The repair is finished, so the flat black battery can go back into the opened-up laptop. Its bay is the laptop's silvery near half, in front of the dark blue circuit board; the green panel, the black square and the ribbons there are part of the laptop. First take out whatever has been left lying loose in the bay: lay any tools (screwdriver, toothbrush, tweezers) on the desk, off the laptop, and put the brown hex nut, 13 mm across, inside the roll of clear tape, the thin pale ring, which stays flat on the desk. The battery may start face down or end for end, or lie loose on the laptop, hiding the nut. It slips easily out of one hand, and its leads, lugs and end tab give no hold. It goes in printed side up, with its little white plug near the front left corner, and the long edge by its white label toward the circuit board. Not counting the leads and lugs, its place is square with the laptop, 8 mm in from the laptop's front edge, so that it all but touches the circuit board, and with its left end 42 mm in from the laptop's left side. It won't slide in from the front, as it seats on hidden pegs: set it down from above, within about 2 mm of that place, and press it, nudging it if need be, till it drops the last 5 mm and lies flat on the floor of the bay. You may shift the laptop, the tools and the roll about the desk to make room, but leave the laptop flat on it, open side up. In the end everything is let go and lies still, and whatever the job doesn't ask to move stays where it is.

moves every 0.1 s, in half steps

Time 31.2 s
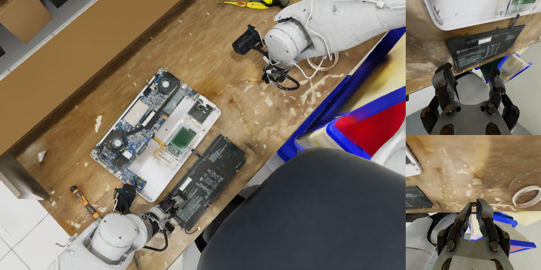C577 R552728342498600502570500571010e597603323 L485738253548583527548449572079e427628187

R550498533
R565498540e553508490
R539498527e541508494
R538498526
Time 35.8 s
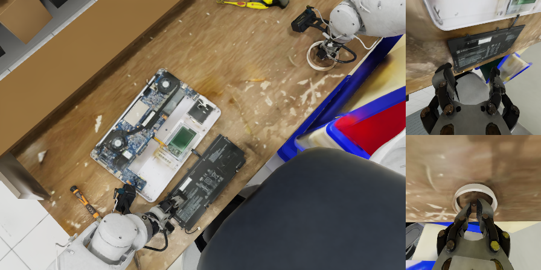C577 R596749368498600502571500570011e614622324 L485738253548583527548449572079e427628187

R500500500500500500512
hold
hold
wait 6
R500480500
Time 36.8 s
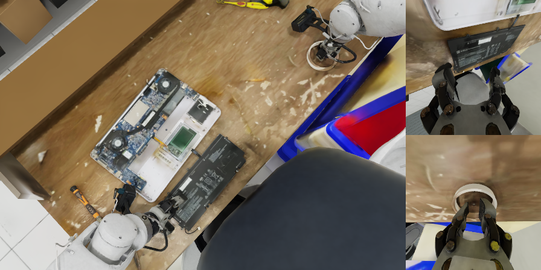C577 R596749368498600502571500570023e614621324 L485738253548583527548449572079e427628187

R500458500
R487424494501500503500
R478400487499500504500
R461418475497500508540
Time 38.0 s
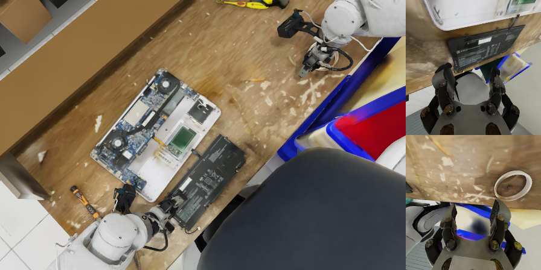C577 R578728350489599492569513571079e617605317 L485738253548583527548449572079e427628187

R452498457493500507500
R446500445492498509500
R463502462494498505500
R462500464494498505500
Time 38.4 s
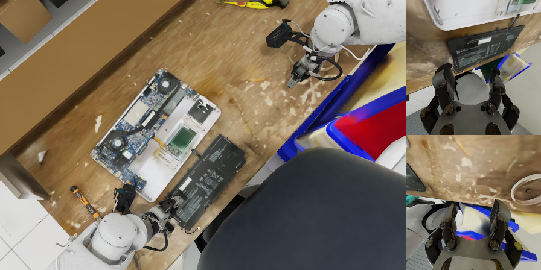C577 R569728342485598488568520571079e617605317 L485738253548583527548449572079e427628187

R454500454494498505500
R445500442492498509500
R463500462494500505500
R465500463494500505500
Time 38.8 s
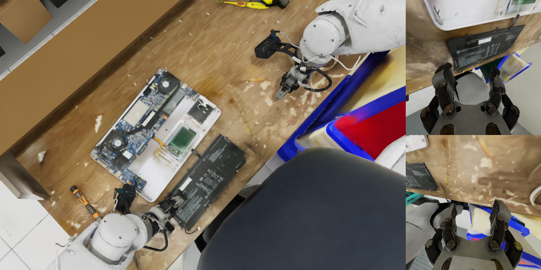C577 R560728332481597483566526570079e616607318 L485738253548583527548449572079e427628187

R453500455493498507500
R444500444492498509500
R463500462494498505500
R464500460494498505500
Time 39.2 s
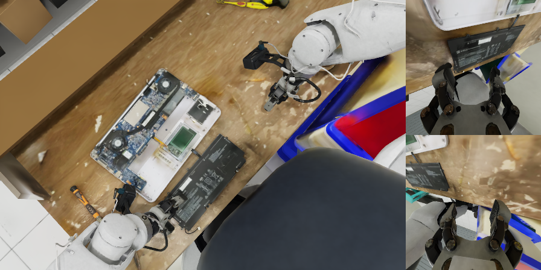C577 R551728324477595478564532570079e615609320 L485738253548583527548449572079e427628187

R454502454493498507500
R447500444492498509500
R466500462495500504500
R464500460494498505500e493522510
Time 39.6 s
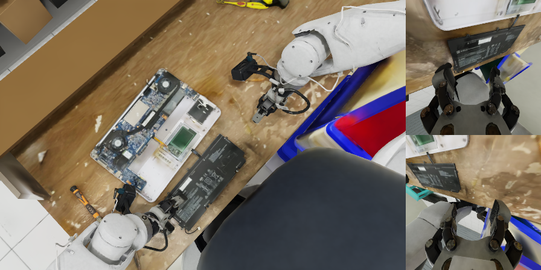C577 R543728315473593474562537569079e613612322 L485738253548583527548449572079e427628187

R454502454493498507500e488526514
R447500444490498508500
R467500460492498504500
R466502462495498504500
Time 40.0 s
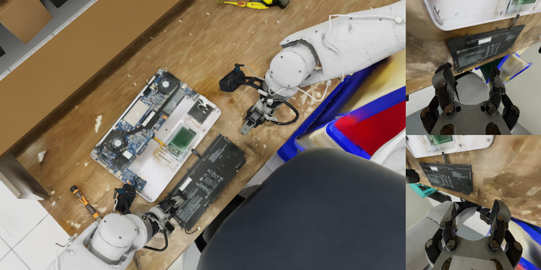C577 R534728307469590470559543568079e609616325 L485738253548583527548449572079e427628187

R454502454494498505500
R449500443491496506500
R467500460494498505500e480520511
R474514470495498504500e482524512
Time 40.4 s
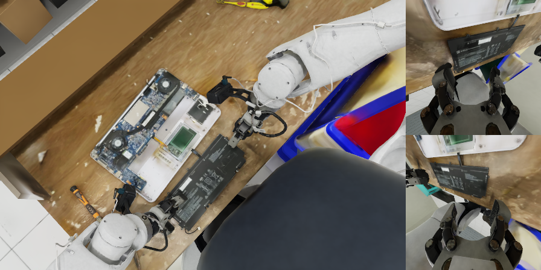C577 R526728298466587465556549567079e603618327 L485738253548583527548449572079e427628187

R477526474
R478528475496500502500
R482522480
R486518485496500502500
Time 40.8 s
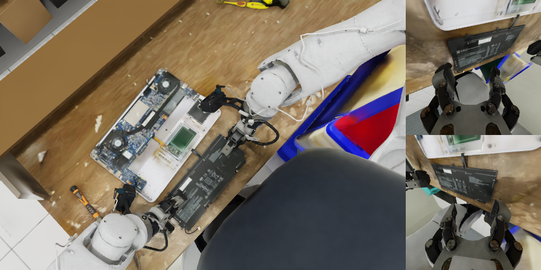C577 R522732294464586463555551566079e598621329 L485738253548583527548449572079e427628187

R491510492
R498512499
R499512502
R499514502
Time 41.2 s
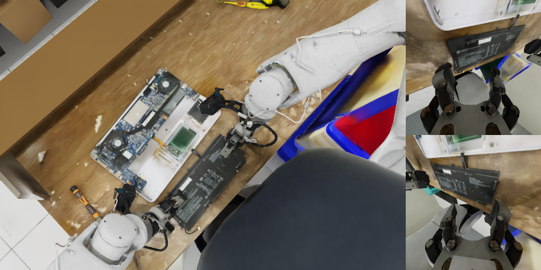C577 R522735293464585462555552565079e596623330 L485738253548583527548449572079e427628187

R497514501
R497514501
R499514502
R499510502
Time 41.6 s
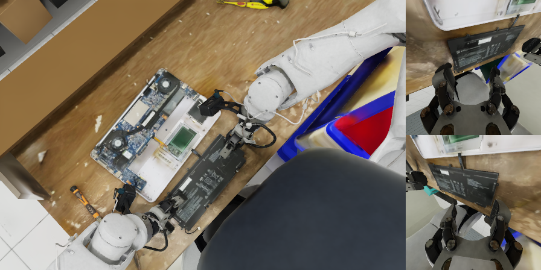C577 R521737293464585462555552565079e595624330 L485738253548583527548449572079e427628187

R499504502
hold
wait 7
R498510499 L503508499
R498518496 L503518499
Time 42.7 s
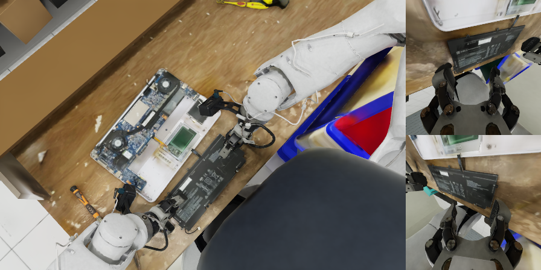C577 R521738293464585463555552565079e594625330 L485739253548583528548449572079e427628187

R499528494501498498500 L503528499
R498534492 L503534499497498501500
R499528494 L504528498
R501520496 L504520498
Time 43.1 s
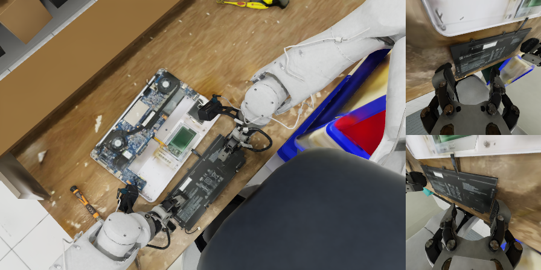C577 R520744292464586463555551566079e590628331 L486744253547584527547450572079e428632190

R499514497 L503514499
R499512497 L502512501
R496506495 L505506503
R495502494 L505504506
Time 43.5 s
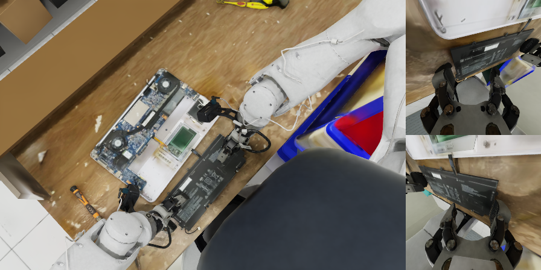C577 R520746292464586463555551566079e588629331 L486746254547584527547450572079e428633191

R494500491 L509500508
R494500488 L509500508
R494498488 L509498508
R495496487 L509496508
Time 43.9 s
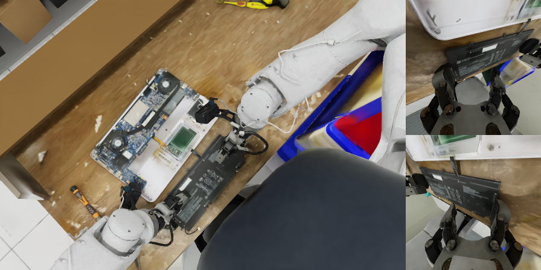C577 R518746291465586464555551566080e587629331 L487746255547584526547451573080e429634192

R496494485 L511492512
R493492483 L511488515
R493492483 L513488514
R494492484e506506499 L511488512
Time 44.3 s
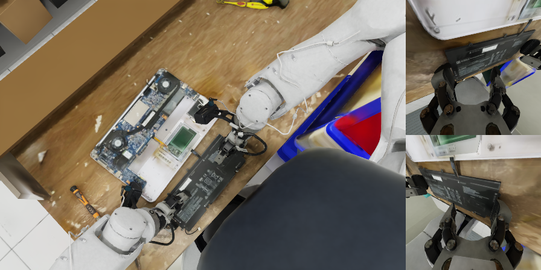C577 R518746291465587465556549567082e586629331 L488746255546585525548452574081e429633193

R496484485e512502501 L510482514
R496476485 L510474514
R493468485 L510466514
R492466487 L510460514505500496500
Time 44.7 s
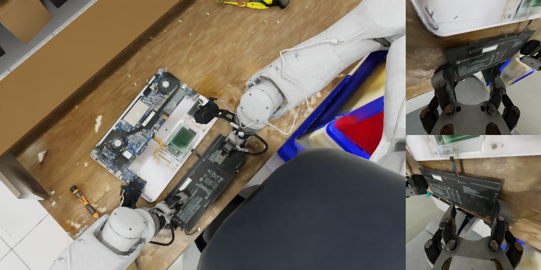C577 R518743290465587465556549567082e588629331 L488744255546585525548452574081e428632192

R493474485 L510470514505502496500
R495484487 L510480514505502496500
R495490487 L510486514
R495492487 L510486514
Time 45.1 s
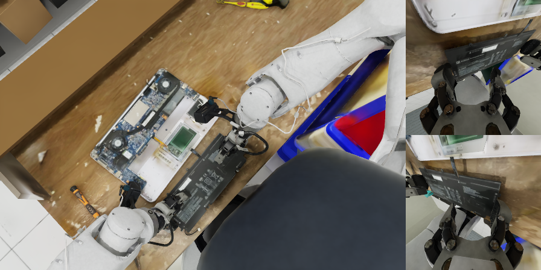C577 R518741290465587465556549567082e589627331 L488742255547585525548452574082e428631191

R495492487 L510486514
R495492487 L510486514
R495492487 L510486514
R495492487 L510486514
R495492487 L510486514
R495492487 L510486514
R495490487 L510488514
R495492487 L510488514
R495492487 L510486514
R493480485 L511476515
R493468483 L512464518
R483454493499498502500 L505448528
R474444502 L497438539507500497500
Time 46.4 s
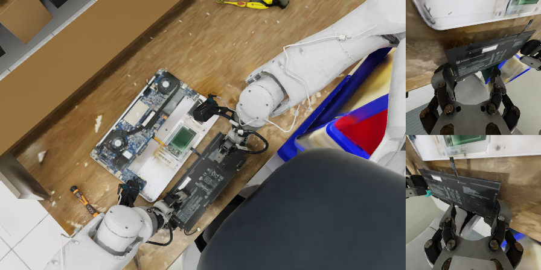C577 R517737291466588465557548567082e590625331 L487737256547585524547453574082e428628191

R457454524497496505500 L482450558507498497500
R446472536495494504500 L472466568507498497500
R445482537497496505507e479508502 L471476570508498498500
R448486537497496505500e479516502 L469480569507498497500
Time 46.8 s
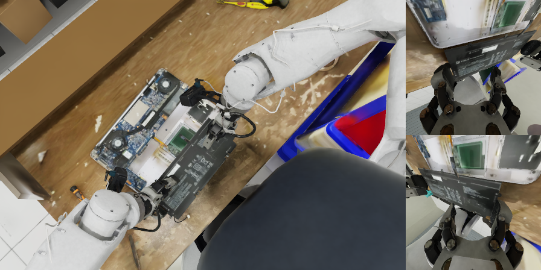C577 R510733300467588465555548568083e587623331 L481734263546585526546453575083e429626193

R447490538495496504500 L470482572505498496500
R443492543498496503500 L466484576507498497500
R445492540498496503500 L468486570507498497500
R452492535496496502500 L474486562507498497500
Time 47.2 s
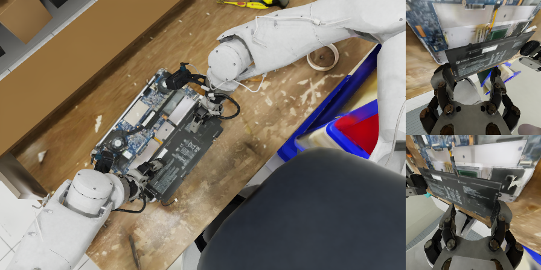C577 R501732310467587464554548569083e581625331 L472733274545585526545453576083e430626199

R459494528496496502500e474520499 L481488555505498496500
R467494516496496502500e483520500 L489488544505500496500
R475502507495496504500 L494496533505500496500
R481508504 L499502526505500496500
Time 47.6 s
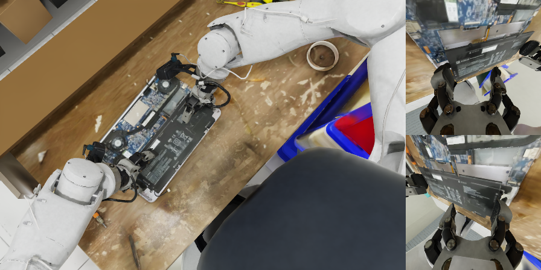C577 R496733317467587463553549569083e576629331 L466734281545585528544452576083e432628202

R486510500 L501506523
R487508498 L502502521
R489504495 L505500518
R491504492 L507500515
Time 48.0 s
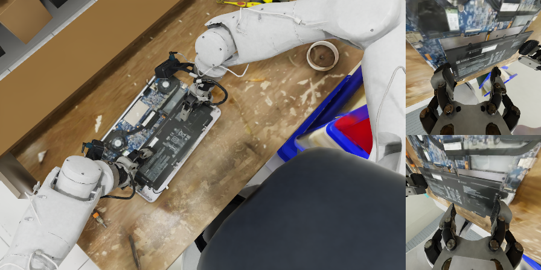C577 R494735319467587463552549569083e574631331 L465736283546585528543452576083e432630204

R494506488 L509502511
R495508487 L510504510
R495508487 L510504510
R494502488 L510500510
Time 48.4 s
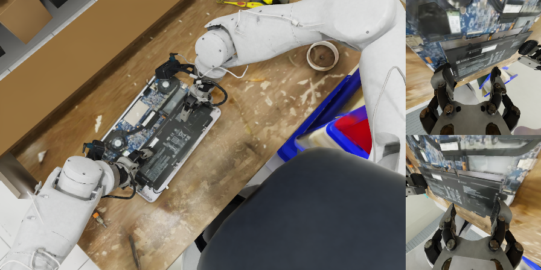C577 R494738319467587463553549569083e573632330 L465738283546584528543451576083e433631205

R494498488 L510496510
R494494488 L510494510
R495494487 L512494508
R495494487 L512492508
R495494487 L510492510
R495494487 L510492510
R495494487 L510492510
R495494487 L510492510
R495494487 L510492510
R495494487 L510492510
R495494487 L510492510
R495494487 L510492510
R494504488 L510504510503500499500
R492516490498496503500 L512514511504498501500
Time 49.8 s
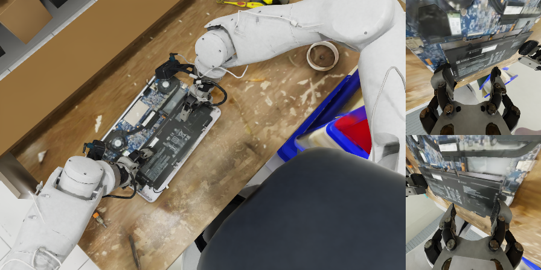C577 R494738320467587463553549569083e573633330 L465739283545585528543452576083e433632205

R494516488498496503500 L513514509
R495510487 L513508509
R495508487 L510506510
R495508487 L510506510
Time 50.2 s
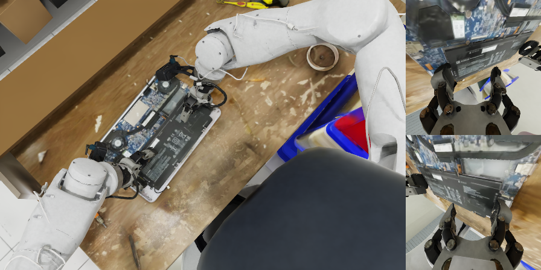C577 R494742320467587463552550570083e572635330 L465743283544585529543452576083e433634206

R498506492 L507502505
R499502497 L504500501
R501502498 L501500498
R503500502 L499498494
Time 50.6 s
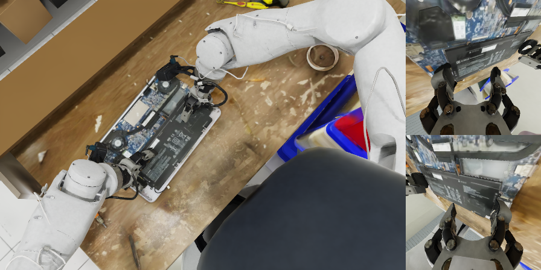C577 R494743320467586462551551570081e572636330 L465743283545584530543450575082e433635205

R505498503 L496498492
R507498507 L495498489
R506498509 L494498491
R503498507 L498498496
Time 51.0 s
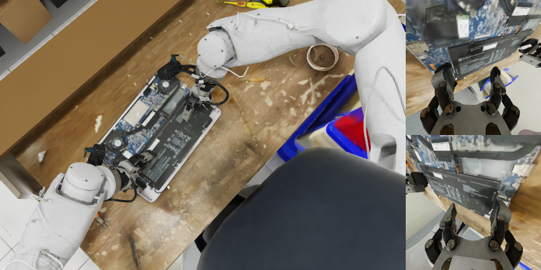C577 R495743321467586461550551570080e572636330 L464743282545584530543450575081e433634204

R502498504500500500514
hold
R503500502500500500495
R502500501500500500488
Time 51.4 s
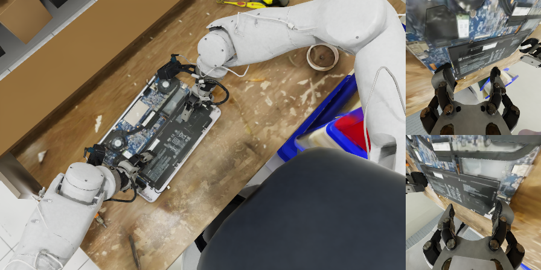C577 R495742321466586461550551570089e572636330 L464743282545584530543450575081e433634204

R502500501500500500491
hold
hold
hold
R503484499 L500486500
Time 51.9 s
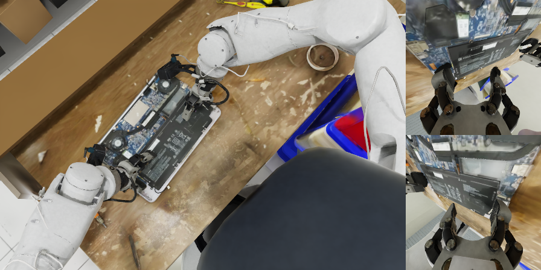C577 R495742321466586461550552570081e572636330 L464743282545584530543450575081e433634204

R504468498501500498500 L503470502
R496474485 L512478511498502499500
R491490474499502497500 L519492518
R492500470 L522502518
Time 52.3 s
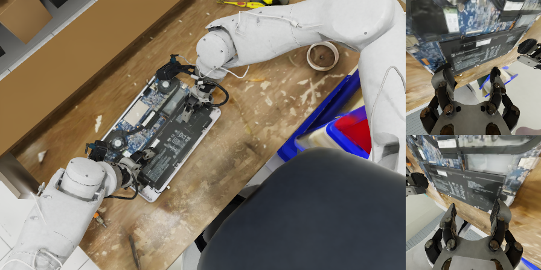C577 R495739319467586462552550569081e573633330 L466739283546584529544450575081e433632205

R491500474 L518504513
R494498484 L512504508
R497504491 L505508506501500498500
R497510493 L502512504
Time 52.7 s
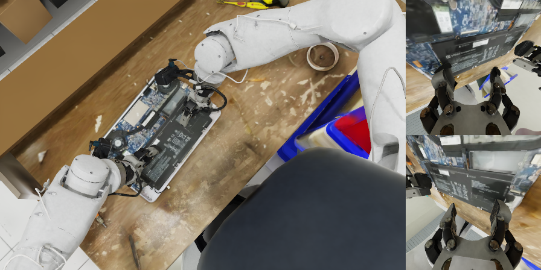C577 R494739316468586461552550569081e572633330 L468740285546584529543450575081e434633206

R499510494 L503512502
R499510497 L504514501
R498512499 L503514499
R498512499 L503514499
